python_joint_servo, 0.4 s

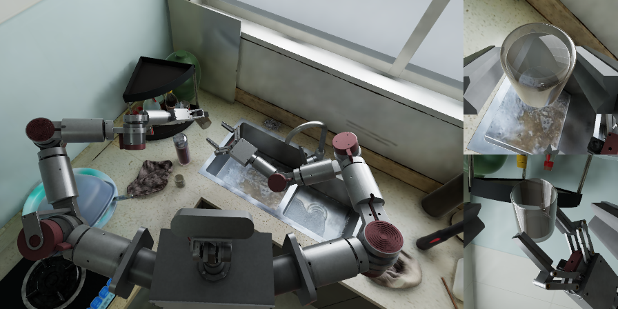R joints -11 78 -20 -87 -39 51 -62, 530 50 252, 62 79 4, -77 61 -18, 82. L joints -27 53 21 -103 -68 43 -106, 574 110 288, 59 -48 -64, -9 -84 54, 55. Camera -192 -30 1200, 54 0 -84, 4 -100 2
right.servo_j([-0.189, 1.360, -0.352, -1.523, -0.676, 0.890, -1.089])
right.gripper.move(0.082)
left.servo_j([-0.466, 0.923, 0.363, -1.804, -1.186, 0.748, -1.842])
left.gripper.move(0.055)

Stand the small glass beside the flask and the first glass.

right.servo_j([-0.200, 1.500, -0.289, -1.212, -0.741, 0.723, -1.016])
right.gripper.move(0.083)
left.servo_j([-0.478, 0.937, 0.363, -1.796, -1.210, 0.763, -1.845])
left.gripper.move(0.043)
